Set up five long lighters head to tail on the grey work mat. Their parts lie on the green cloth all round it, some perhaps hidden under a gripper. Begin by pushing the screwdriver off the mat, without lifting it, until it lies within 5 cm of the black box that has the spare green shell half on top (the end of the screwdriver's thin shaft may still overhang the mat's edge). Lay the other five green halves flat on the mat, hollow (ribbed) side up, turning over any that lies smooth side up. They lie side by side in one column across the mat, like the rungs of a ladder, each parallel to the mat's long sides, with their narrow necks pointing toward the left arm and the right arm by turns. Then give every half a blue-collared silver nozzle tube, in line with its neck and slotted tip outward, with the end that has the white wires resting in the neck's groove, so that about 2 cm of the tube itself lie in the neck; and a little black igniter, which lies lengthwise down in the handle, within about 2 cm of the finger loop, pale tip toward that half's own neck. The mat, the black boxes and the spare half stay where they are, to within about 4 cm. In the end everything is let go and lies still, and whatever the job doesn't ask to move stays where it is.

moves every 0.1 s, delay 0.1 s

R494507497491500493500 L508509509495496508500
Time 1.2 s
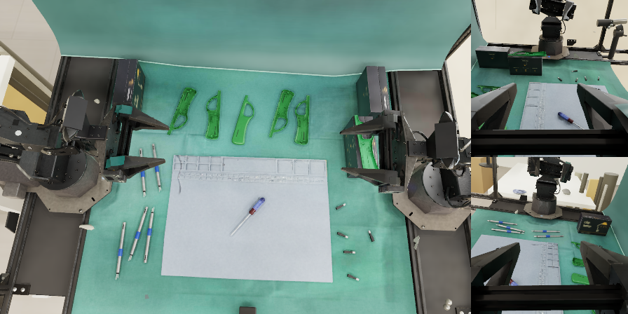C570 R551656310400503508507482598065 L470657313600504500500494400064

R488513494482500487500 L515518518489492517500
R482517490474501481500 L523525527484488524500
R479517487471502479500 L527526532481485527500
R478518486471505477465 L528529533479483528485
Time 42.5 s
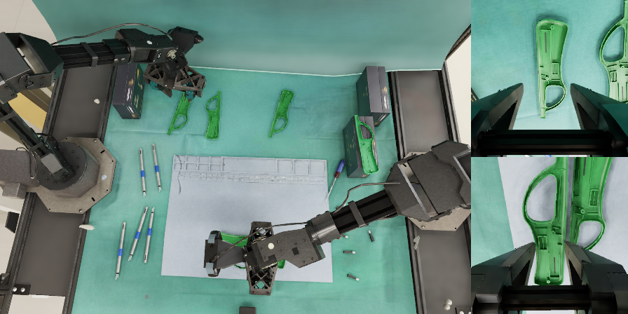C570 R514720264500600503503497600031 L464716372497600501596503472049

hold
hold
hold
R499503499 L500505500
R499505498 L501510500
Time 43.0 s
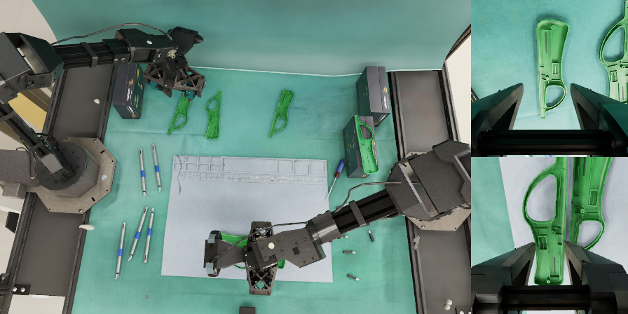C570 R514720264499600503503497600031 L464717372497600501596503472049

R497510497 L501518501500501499500
R495514496 L501523500
R494518495 L500523500
R495521495 L500522500
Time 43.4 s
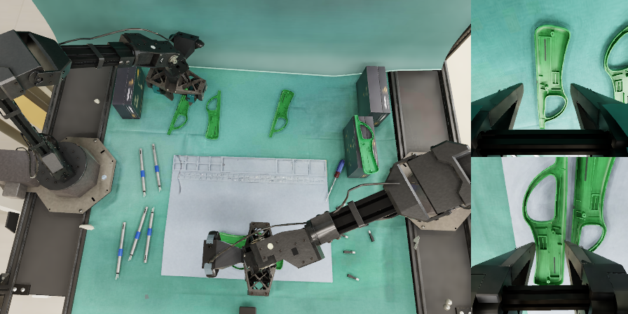C570 R513721263498600502503498600031 L464723372497600501596503473049

R496518497 L500517500
R498516498 L500513500
R499512498501500499514 L500508500
R501511499501500499509 L500504499
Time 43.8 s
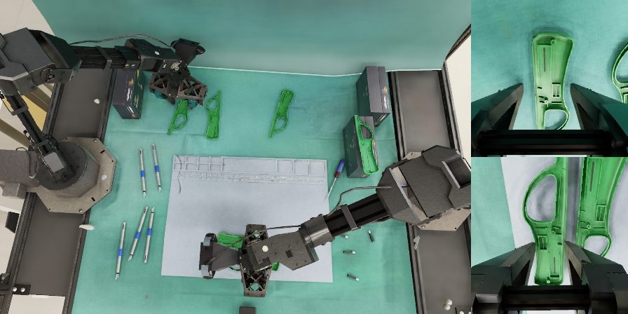C570 R511724263498600502503498600032 L465728372497600501596503473049

R501509499500500498505 L500502500500502500470
R502509499 L500501499500502500470
R501504499501500499500 L501501499500501500482
R501498498 L501501499500501500490
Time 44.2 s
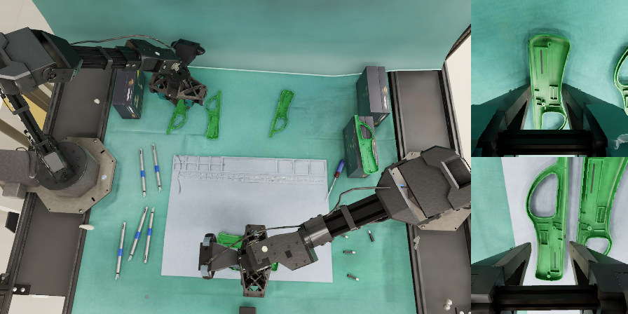C570 R511724263498600502503498600040 L464729372497600501596503472030

R505485501500501499500 L504494501501501498490
R509472502500502500500 L507488504502501497490
R520467523500512502500 L505474503502501498490
R531470544500522503500 L503461501502502498490
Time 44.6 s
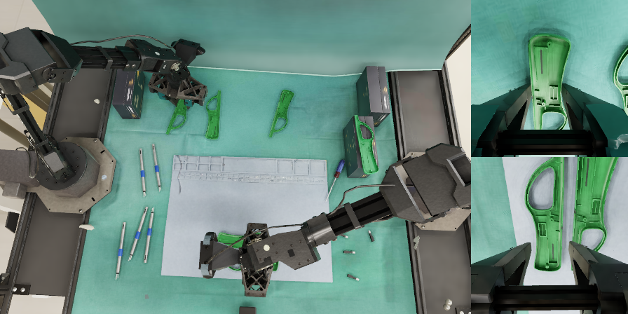C570 R513718264498600503506497600040 L464728372497600501596503472030

R536482563500530503510 L509459480502512498490
R537492574501534503510 L517463459502522498490
R536498578502535502506 L525477436501531499490
R535499578502535502500 L527488426500535499490
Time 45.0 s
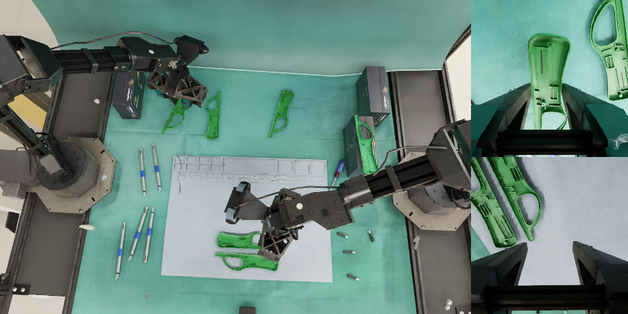C570 R525711284494600504540498591049 L467717363498600502590503457030

R532500578503536502500 L529495424500535499490
R528501579503537502500 L532495426500534499490
R521502581503538501500 L535496428500533500490
R517503581503538500500 L538497429501533500490
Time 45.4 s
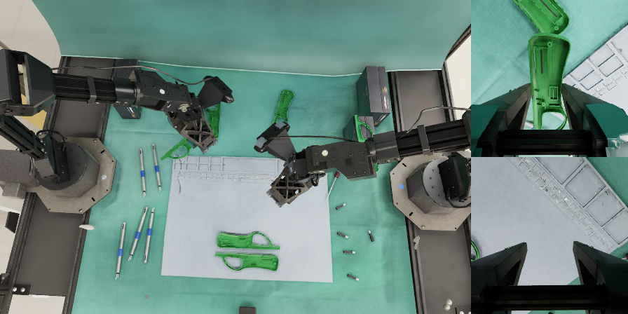C570 R536709311493599510577499564049 L477716336499600502565503424030

R510502582504538499500 L543497431501532499490
R506502582504538499500 L546497432500532499490
R497502581504537499500 L549497434500531499490
R492503581504538498500 L551497434500530499490
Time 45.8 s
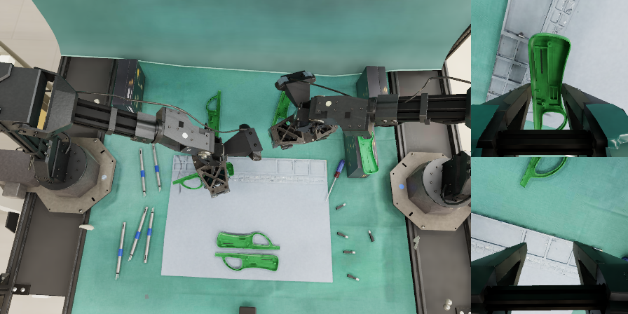C570 R540707339497599517598500522049 L490716311499600503530503405030

R489507573503534497500 L549500441500525499490
R489509566503530497500 L548502449500522499490
R492516547502521498500 L539505467500514499490
R495522530501514498500 L532507479500507498490
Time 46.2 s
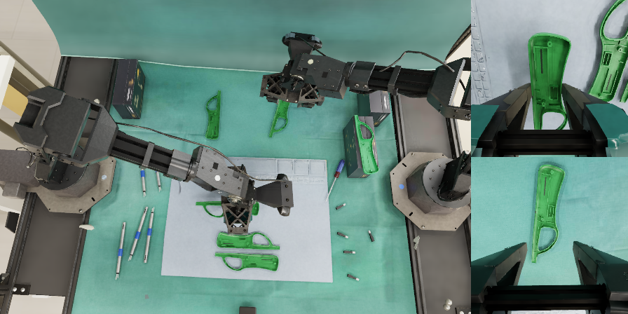C570 R537707364505598520598499481049 L504719291499600503501503400030

R498523515500507498500 L524505489500503498490
R499523506500503498500 L519503493
R500516503 L512498496
R502512502 L508495496
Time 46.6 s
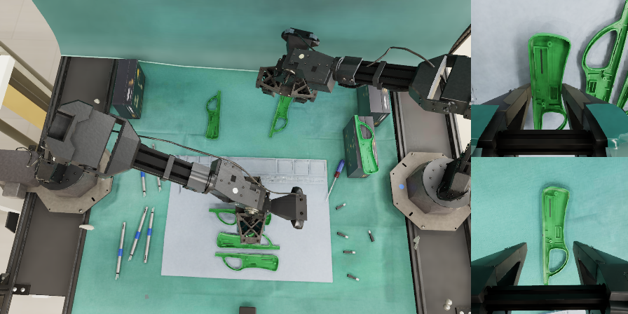C570 R536712369507598520596499473049 L511724288499600504497504400030

R503509501 L506492496
R502507501 L505492496
R503509500 L505491496
R503509500 L505492497
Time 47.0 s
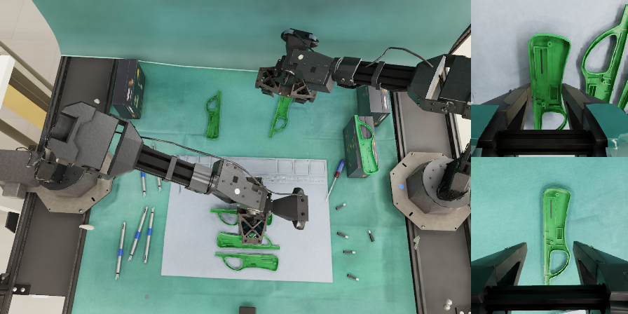C570 R536712369507598521596499473049 L512724287499600504497504400030

R503506501 L504493497
R502504501 L502494497
R502502500 L501495498
R502501500 L502495499
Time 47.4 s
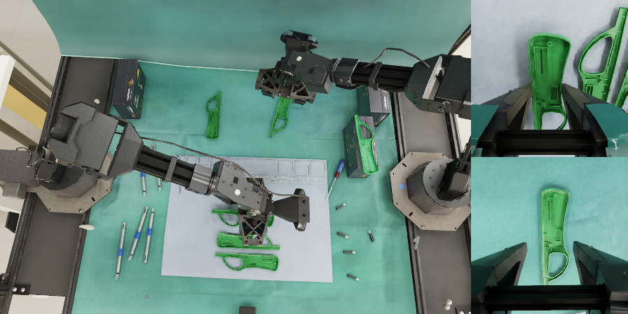C570 R536714369508598520596498473049 L512723287500600504496504400030

L501496500
L501496501
L501496500
L501498500
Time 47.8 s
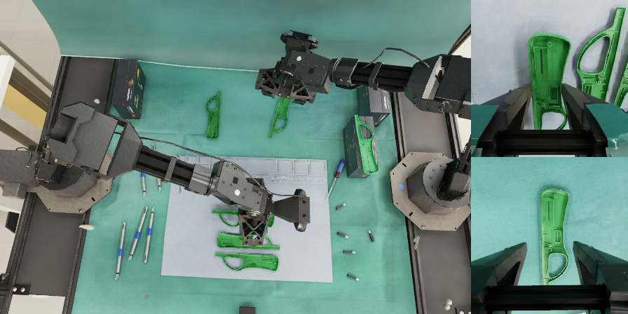C570 R537714369508598520596497472049 L513723287500600504496504400030

L501498501
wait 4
R500505500 L501501500
R500510500 L502504500
R500518500500501499500 L504506499
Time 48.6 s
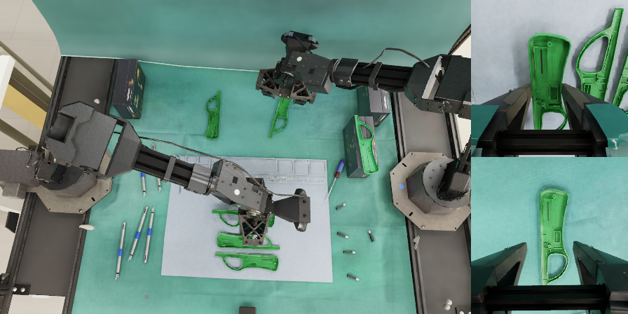C570 R537715369508598520596498472049 L513722286501600503496503400030

R500523500 L505511498
R501525500 L506515499
R500523499 L505518498
R501519499 L503517500
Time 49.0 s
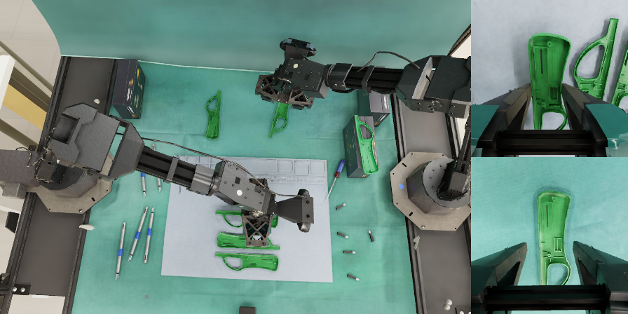C570 R537722369509598520596497471049 L515722286502600503496503400030

R500514499 L502514499
R500509500 L500512500
R501506499 L499511500
R501503500 L498511500
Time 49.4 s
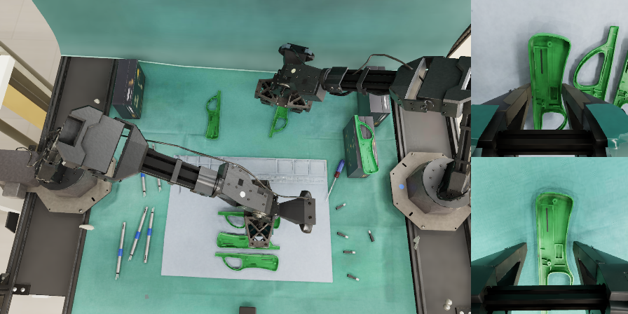C570 R537726369509598520596497471049 L516724286502600503496503400030

L498510500
L498510500
R500502499 L498510500
L499508500
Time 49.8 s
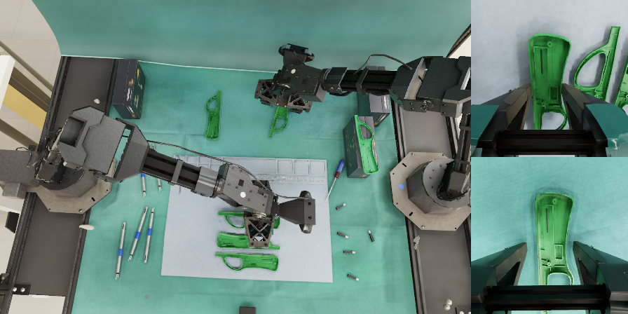C570 R537727369509598520596497471049 L516725286502600503496503400030

L499504500
L500502499
hold
hold
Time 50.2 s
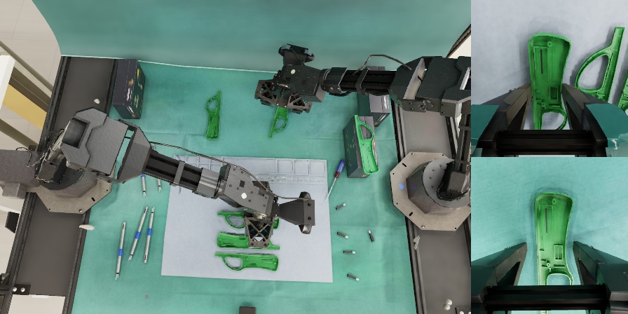C570 R537727369509598520596497471049 L516726286501600503496503400030

hold
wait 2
R499500500500501501470 L500502500
R500500500500500500470 L500503499
R500500500500500500482 L500504500
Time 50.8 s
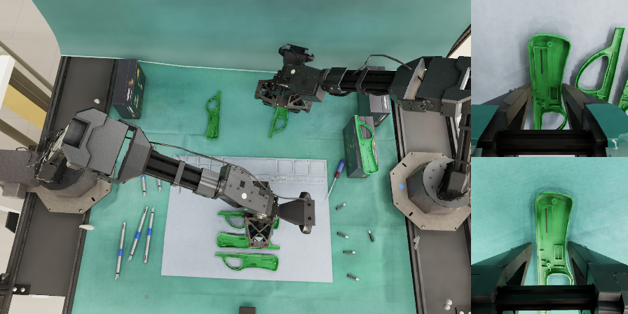C570 R537727369509598520596497471034 L516726286501600503496503400030

R500500500500500500490 L500504499
R500501499500500500490 L500502500500499500514
R500500500500500500490 L500501500500499500510
R500500500 L500501500500499500506
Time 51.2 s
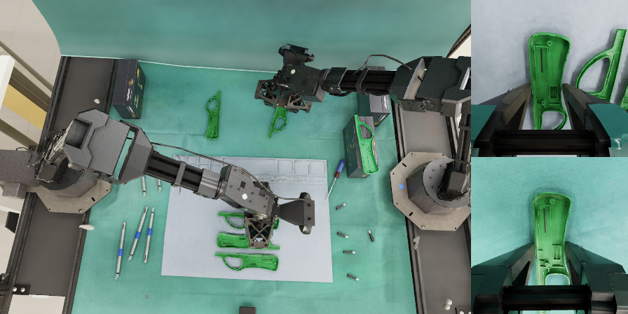C570 R537727369509598520596497471031 L516727286501600503496503400036

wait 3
R497492502500500501490
R495486503501500502490
R501473502501499503490 L500495500499500499500
R508463502501498503490 L501489500
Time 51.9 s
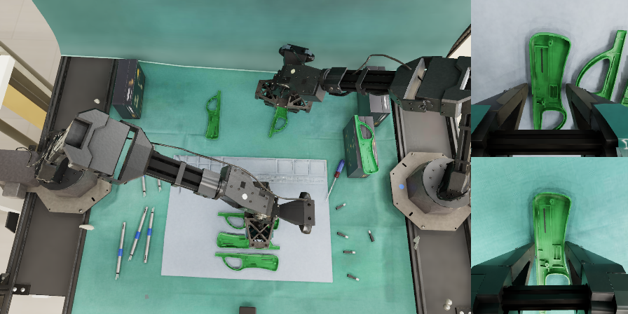C570 R537726369510598519596496471031 L516727286501600503497503400040

R517461486501487503490 L496477502500501499500
R524466470501476502490 L490467503
R524478455500467501490 L475462519500512498500
R521487446500462501490 L459467534500522499500
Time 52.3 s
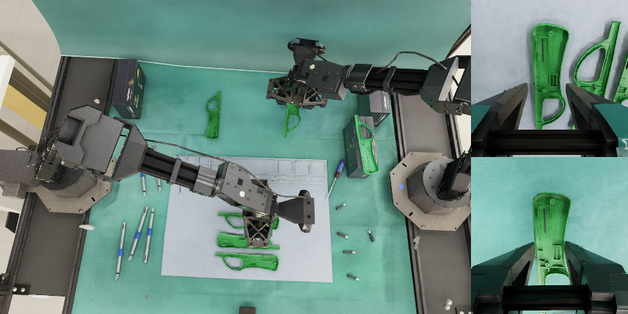C570 R544715364505598521599497489031 L514722286501600503494503400040

R514494442500460501490 L451476549500529500510
R510497442500459501490 L448484558500531500510
R502499443500459501490 L449490562500533500506
R495498443500460501490 L452493561500534500500
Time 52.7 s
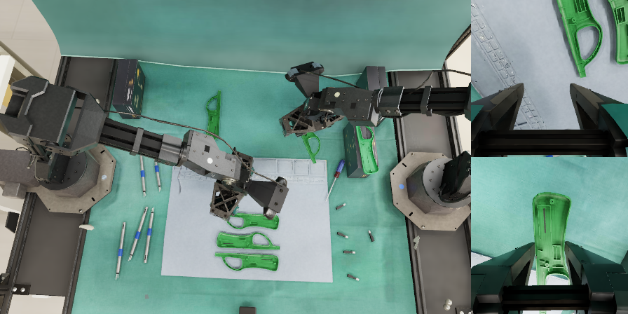C570 R548714345495598521593497537031 L498714302503600503457503410049

R485499442499460501490 L460494560500534501500
R478499443499459501490 L466495560501534501500
R468499443500460501490 L474496558501534501500
R459499443500460501490 L481496558500535501500
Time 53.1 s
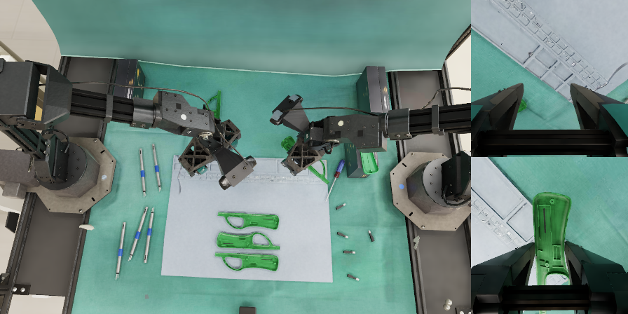C570 R541713327486598516564497577031 L487711323504600502421504439049

R448501443500461501490 L489496559501535501500
R443502444499461500490 L494496559501534501500
R445505453499469500490 L501500552500530501500
R449507462499477501490 L502506545500526502500
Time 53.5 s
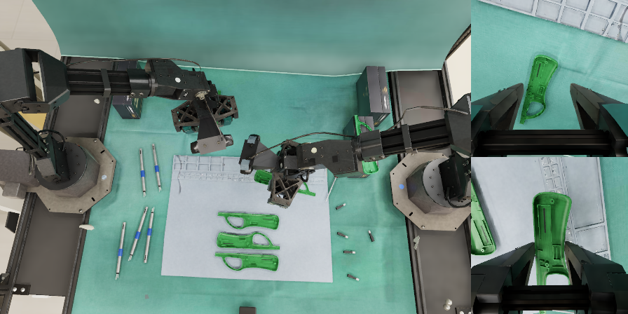C570 R523715309481598508521496598031 L484709344506600502402506481049

R457509476499487502490 L502513531500518501500
R463510485499493502490 L501518520499511501500
R472507491499496502490 L499519510499505501500
R478504494 L498518504
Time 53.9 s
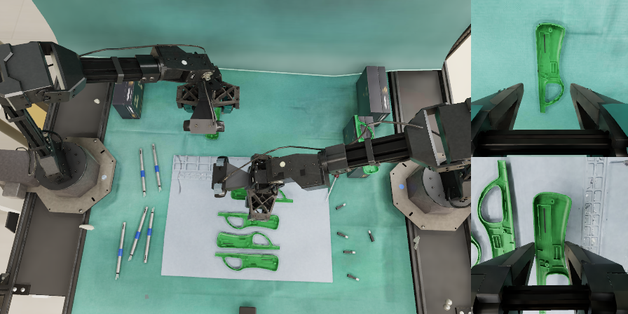C570 R510719303480598504506497600031 L485713355506600501400506503049

R485500495 L498512501
R491498496 L495509500
R494496496 L494507499498500503500
R495495496 L493507499498500503500
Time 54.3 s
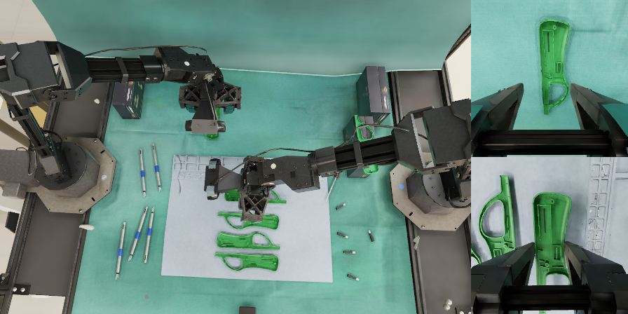C570 R507721303480598504505497600031 L486715356507600502400507504049

R494495496 L494506499
R494495496 L496504499
R496497497 L496503499
R498498497 L497502499
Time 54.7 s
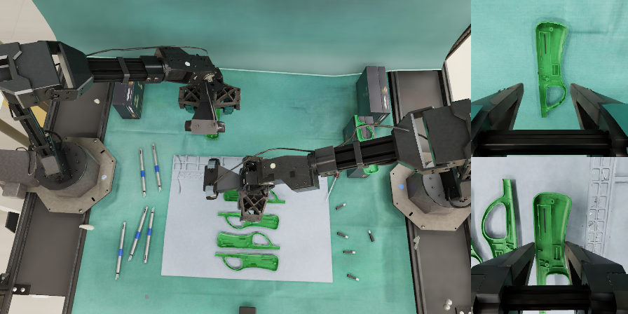C570 R506720302480598504504497600031 L485716355505600501400505504049

R498499498 L498502499
R498498498
R499499498
hold
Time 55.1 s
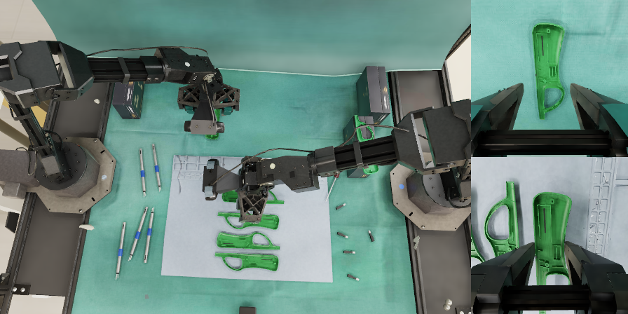C570 R505720302479598504504497600031 L485717355505600500400505504049

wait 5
R500503500 L500505501
R498504500 L501509501
R496509499 L501517501
R494511500500501500490 L501522501
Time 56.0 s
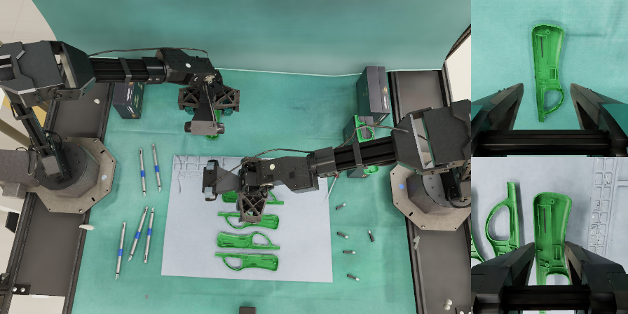C570 R505720302479598503503497600031 L485719355504600500400504504049

R492511499 L501523501
R492511499 L500521501
R493508499 L500516500
R494505501 L500512500
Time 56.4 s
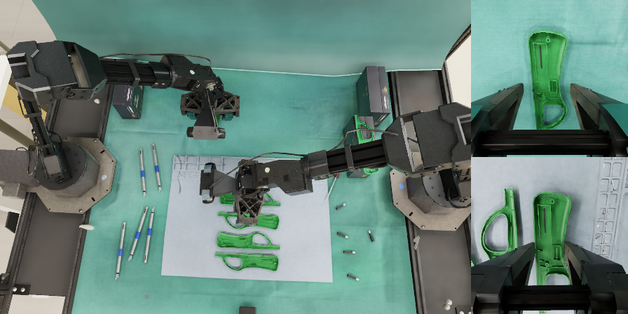C570 R503725301479598503503497600031 L485726356504600500400504504049

R497503501501501500514 L500508500
R498502501501501500510 L500505500
R498500500500501500506 L500502500500500500470
L499501500500500500470
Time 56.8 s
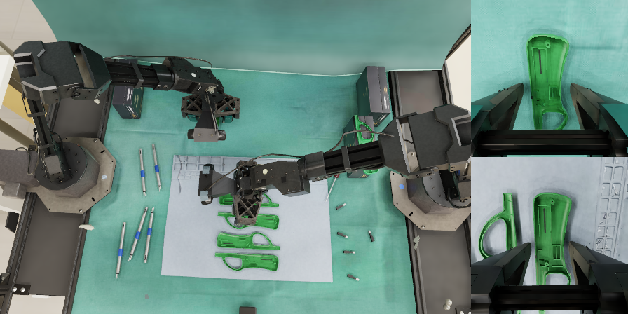C570 R502726301479598504503496600040 L485729356504600500400504504043

L500500500500500499482
L500501500500500500490
L500501500500500500490
L500501499500500500490
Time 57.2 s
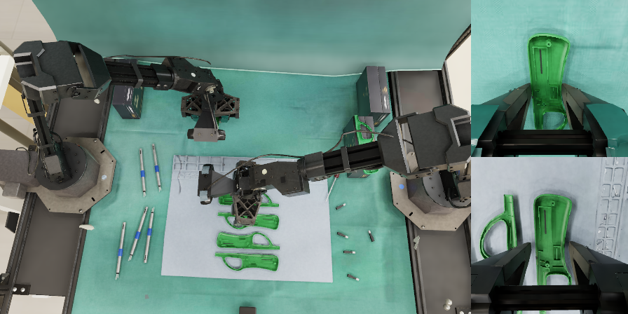C570 R502726301479598504503497600040 L485729356505600500400505503030

R499495500 L500501500
R498488500500500502500
R501476500500501501500 L503494502501500498490
R504463499500502501500 L507487504502500497490
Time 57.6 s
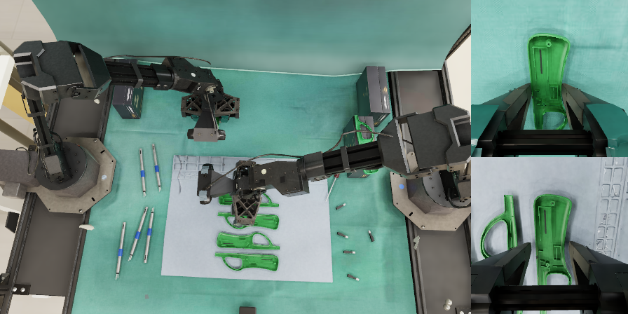C570 R502725301480598504504497600040 L485729356505600500400505503030

R527459493500513500500 L506475502501499498490
R550464487500522499500 L508462501501498497490
R572478482499527497485 L512460491501487497490
R581489481499528495485 L517466480501476498490
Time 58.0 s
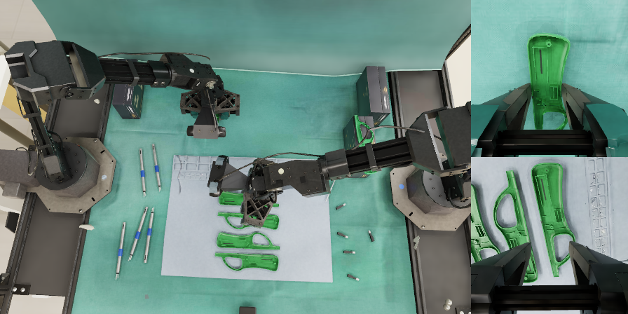C570 R513714298482598507525498597037 L485723356504600500400504500030

R584494483499530495491 L522475468501470498490
R585496484499530494500 L524482462501468498490
R585497485498530494500 L524486461501467498490
R586499485498530494500 L524489462501467498490
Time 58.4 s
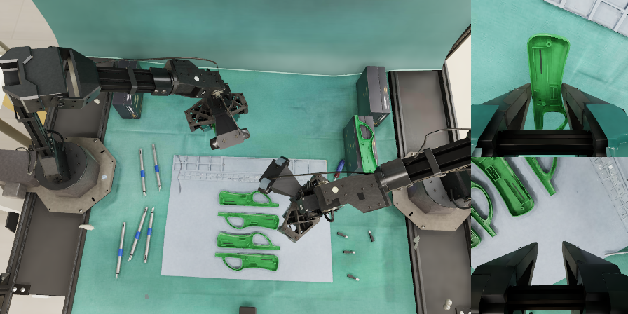C570 R541711290491599508561499579025 L490718345503600501409503460030

R586499485497530494500 L524491462501466498490
R587501485497530494500 L523495462500466498490
R580505487497528495500 L524496462500466498490
R575508489498525495500 L523496461500466498490
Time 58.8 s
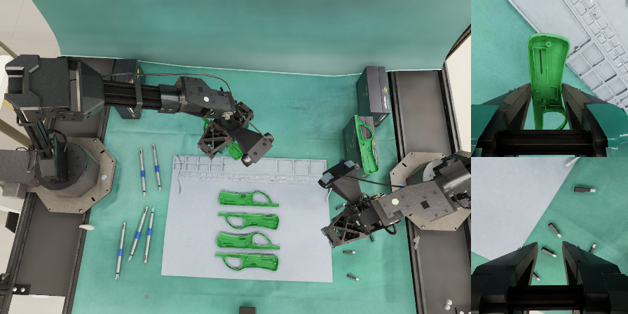C570 R569709281497600504588500548025 L497716332502600503436503423030

R556516494499517496500 L525497460500466498490
R539522499500510496500 L526498459500466498490
R522524503501504497500 L526500465500471498490
R513522505502501497500 L525501470500477498490
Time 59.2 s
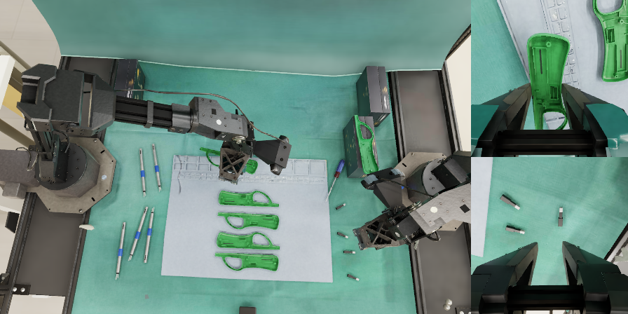C570 R586712276500600500596501528025 L504717320500600503477503403030

R509517506502500497500 L524505480500485498490
R508512506503500496500 L524507487500491497490
R508510507503500496500 L520506492500497497490
R507508507503500497500 L518504495500499497490
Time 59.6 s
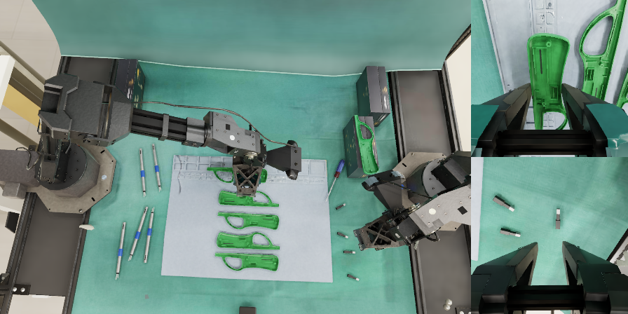C570 R586715276499600499596501527025 L510721314499600503496503400030

R507508507503500497500 L514500495
R507508507503500497500 L510497495
R506506505502500498500 L508494496
R503503503 L507493496
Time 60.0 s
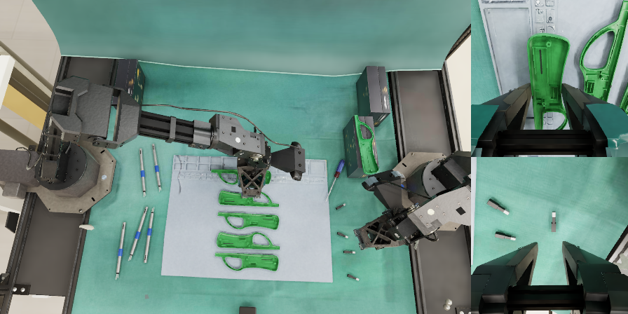C570 R588716277501600500596499527025 L512723314499600503497502400030

R502502502 L507493496
R501502501 L507494496
L505495497
L504496498
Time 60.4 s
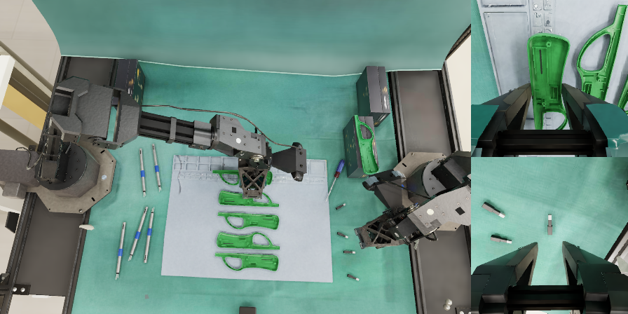C570 R588717277502600501596498527025 L513723313500600503497503400030

L503497499
L501497500
hold
hold
hold
L501498500
hold
L501498500
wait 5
R500503500 L501500500
R500508499 L502502501
